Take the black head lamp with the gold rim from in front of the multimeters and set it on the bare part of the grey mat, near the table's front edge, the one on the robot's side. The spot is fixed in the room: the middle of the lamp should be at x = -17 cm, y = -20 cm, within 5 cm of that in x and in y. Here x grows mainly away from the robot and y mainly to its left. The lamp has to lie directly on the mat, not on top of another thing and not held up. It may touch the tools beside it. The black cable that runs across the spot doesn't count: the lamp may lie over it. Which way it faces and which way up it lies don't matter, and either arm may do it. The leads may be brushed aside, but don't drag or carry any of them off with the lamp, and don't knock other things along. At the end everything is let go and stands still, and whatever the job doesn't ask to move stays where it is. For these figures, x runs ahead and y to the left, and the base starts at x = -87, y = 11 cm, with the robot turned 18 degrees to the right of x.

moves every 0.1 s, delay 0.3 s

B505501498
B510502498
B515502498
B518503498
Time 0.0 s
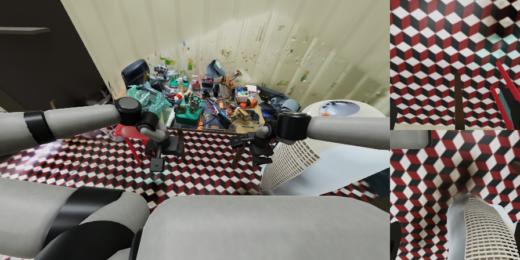C546 R560615322500600503498497600090e615528267 L471614319499600502400499501089e411537264

B519504498
B519504497
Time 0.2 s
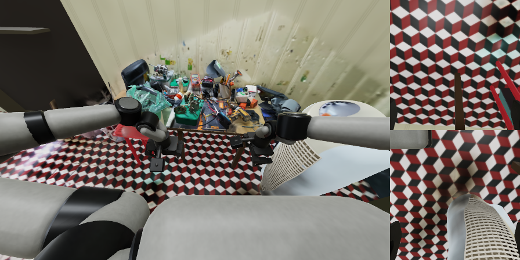C546 R560615322500600503498497600090e615528267 L471614319499600502400499501089e411537264

B519504498
B519504498
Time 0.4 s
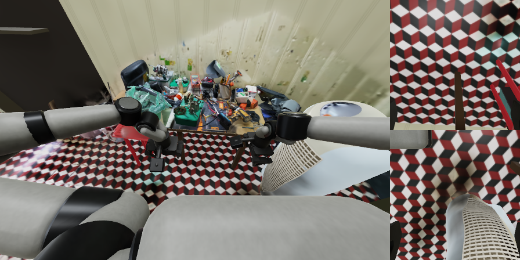C546 R560615322500600503498497600090e615528267 L471614319499600502400499501089e411537264

B519504497
B519504497
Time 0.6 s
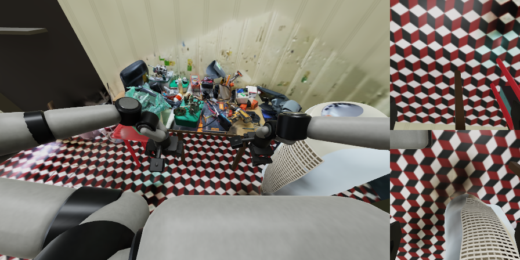C546 R560615322500600503498497600090e615528267 L471614319499600502400499501089e411537264

B519504497
B519504498
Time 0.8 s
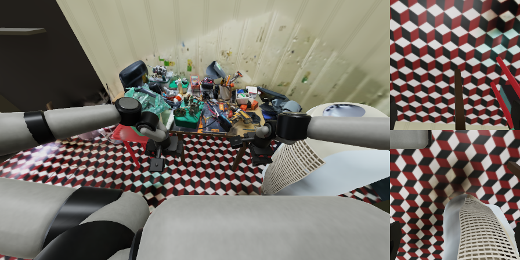C546 R560615322500600503498497600090e615528267 L471614319499600502400499501089e411537264

B519504498
B518504498
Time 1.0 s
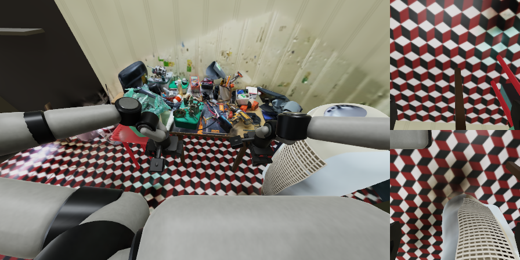C546 R560615322500600503498497600090e615528267 L471614319499600502400499501089e411537264

B518504497
B518504497
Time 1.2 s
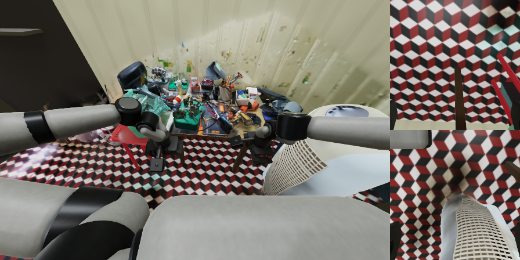C546 R560615322500600503498497600090e615528267 L471614319499600502400499501089e411537264

B519504497
B519504498
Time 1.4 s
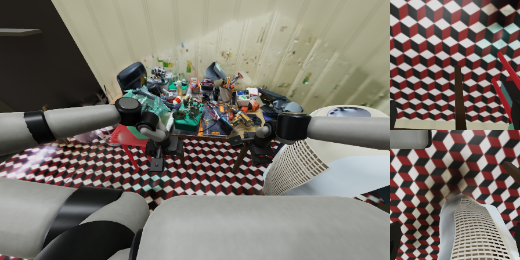C546 R560615322500600503498497600090e615528267 L471614319499600502400499501089e411537264

B519504498
B519504497
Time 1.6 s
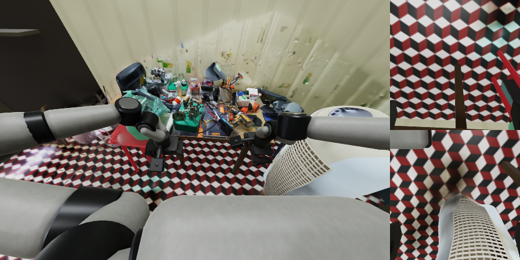C546 R560615322500600503498497600090e615528267 L471614319499600502400499501089e411537264

B519504497
B519504498
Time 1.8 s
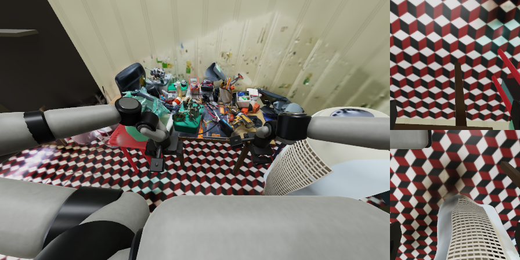C546 R560615322500600503498497600090e615528267 L471614319499600502400499501089e411537264

B519504498
B519504497
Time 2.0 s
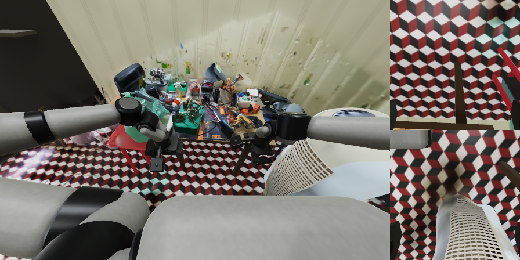C546 R560615322500600503498497600090e615528267 L471614319499600502400499501089e411537264

B519504497
B519504497
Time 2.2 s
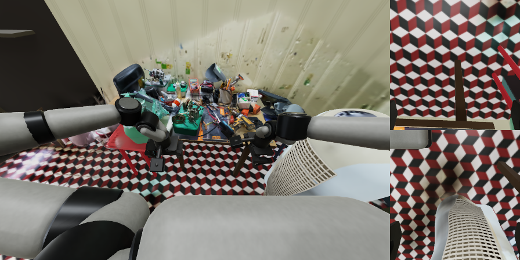C546 R560615322500600503498497600090e615528267 L471614319499600502400499501089e411537264

B519504498
B519504498
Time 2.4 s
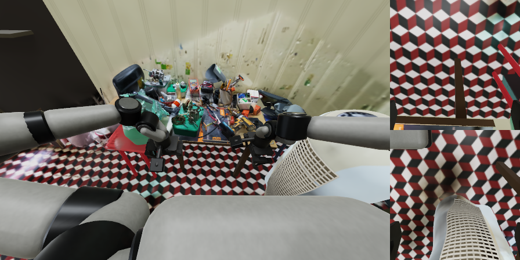C546 R560615322500600503498497600090e615528267 L471614319499600502400499501089e411537264

B519504498
B519504497
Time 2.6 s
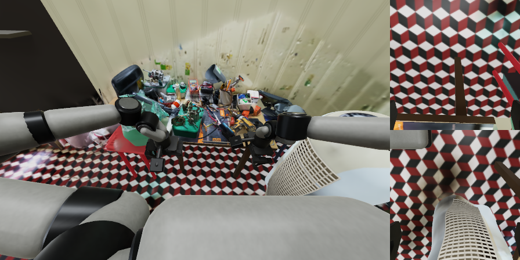C546 R560615322500600503498497600090e615528267 L471614319499600502400499501089e411537264

B519504497
B519504497
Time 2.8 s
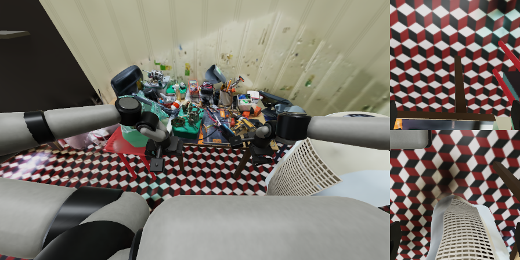C546 R560615322500600503498497600090e615528267 L471614319499600502400499501089e411537264

B519504498
B519504498
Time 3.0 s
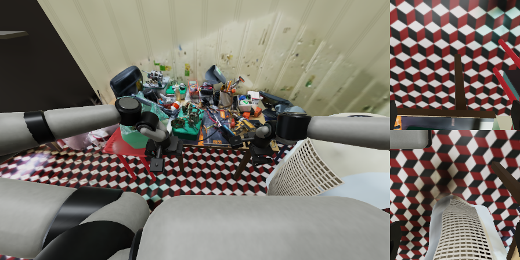C546 R560615322500600503498497600090e615528267 L471614319499600502400499501089e411537264

B518504498
B518504497
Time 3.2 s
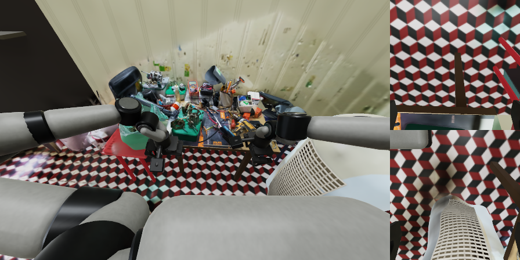C546 R560615322500600503498497600090e615528267 L471614319499600502400499501089e411537264

B518504497
B519504497
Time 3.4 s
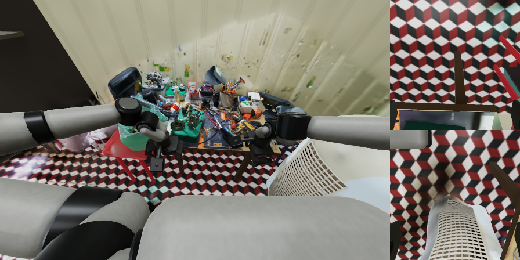C546 R560615322500600503498497600090e615528267 L471614319499600502400499501089e411537264

B519504498
B519505498
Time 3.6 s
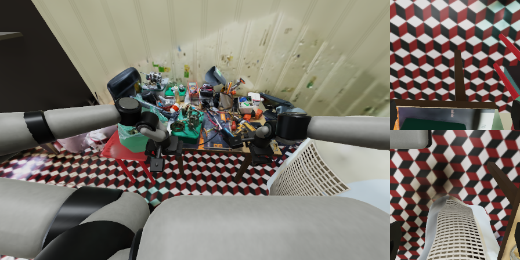C546 R560615322500600503498497600090e615528267 L471614319499600502400499501089e411537264

B519505498
B519504497
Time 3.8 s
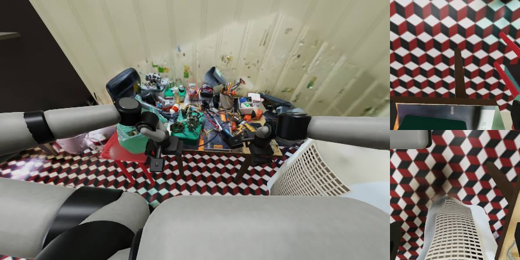C546 R560615322500600503498497600090e615528267 L471614319499600502400499501089e411537264

B519504497
B519504497
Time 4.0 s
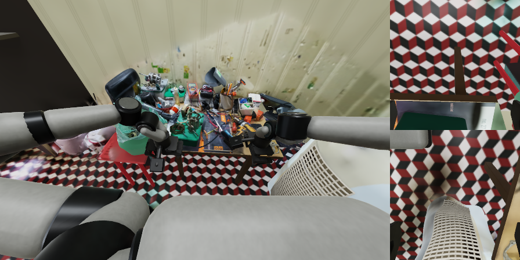C546 R560615322500600503498497600090e615528267 L471614319499600502400499501089e411537264

B519504497
B519504498
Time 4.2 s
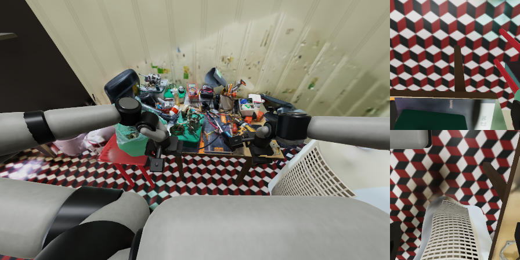C546 R560615322500600503498497600090e615528267 L471614319499600502400499501089e411537264

B519504498
B519504498
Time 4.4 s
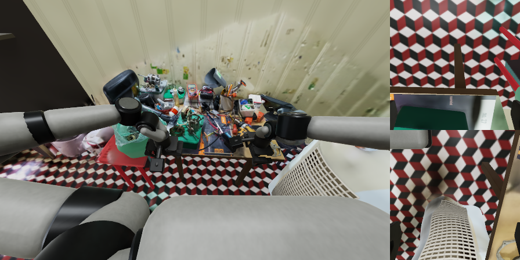C546 R560615322500600503498497600090e615528267 L471614319499600502400499501089e411537264

B519504497
B519504497
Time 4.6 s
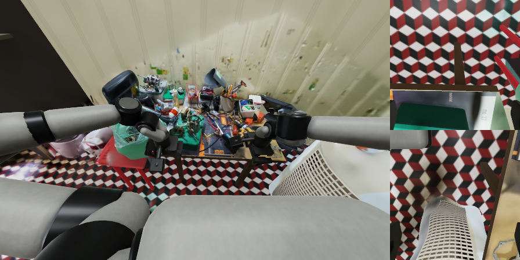C546 R560615322500600503498497600090e615528267 L471614319499600502400499501089e411537264

B519504497
B519504498
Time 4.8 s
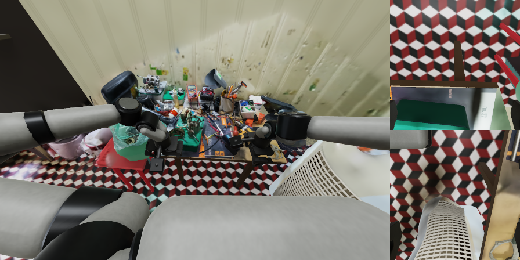C546 R560615322500600503498497600090e615528267 L471614319499600502400499501089e411537264

B519504498
B519504498
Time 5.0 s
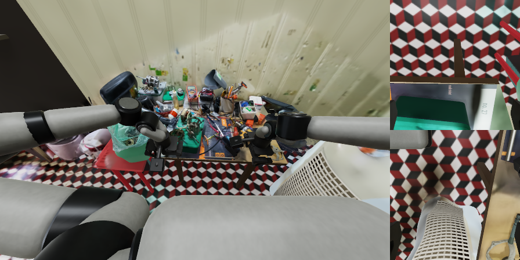C546 R560615322500600503498497600090e615528267 L471614319499600502400499501089e411537264

B519504497
B519504497
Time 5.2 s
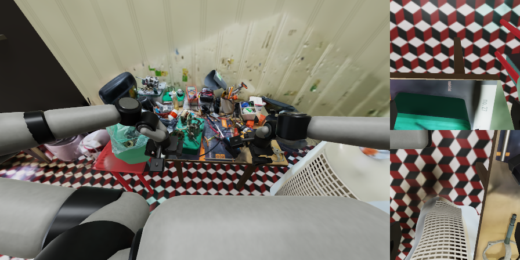C546 R560615322500600503498497600090e615528267 L471614319499600502400499501089e411537264

B518504497
B518504497
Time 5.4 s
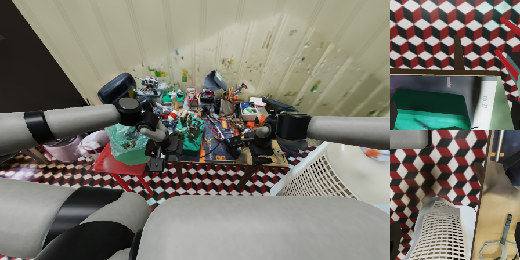C546 R560615322500600503498497600090e615528267 L471614319499600502400499501089e411537264

B518504498
B519504498
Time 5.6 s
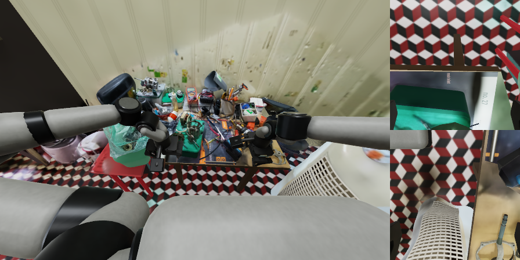C546 R560615322500600503498497600090e615528267 L471614319499600502400499501089e411537264

B519504498
B519505497
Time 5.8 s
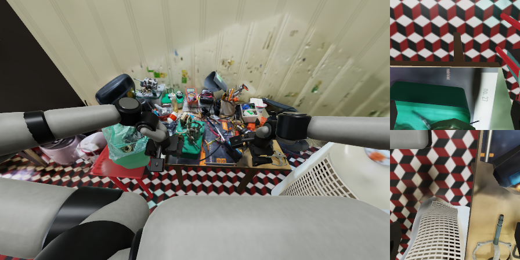C546 R560615322500600503498497600090e615528267 L471614319499600502400499501089e411537264

B519505497
B519505497
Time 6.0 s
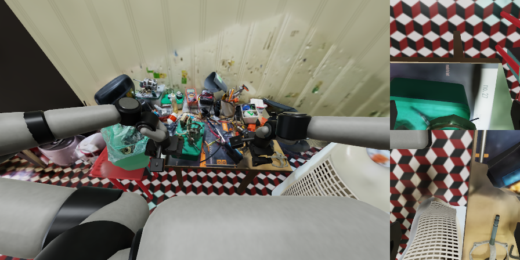C546 R560615322500600503498497600090e615528267 L471614319499600502400499501089e411537264

B519504498
B519504498
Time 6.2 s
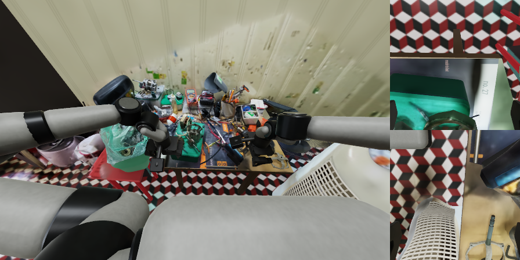C546 R560615322500600503498497600090e615528267 L471614319499600502400499501089e411537264

B519504498
B519504497
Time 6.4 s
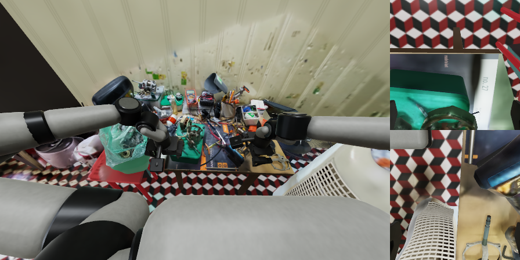C546 R560615322500600503498497600090e615528267 L471614319499600502400499501089e411537264

B519504497
B519504497
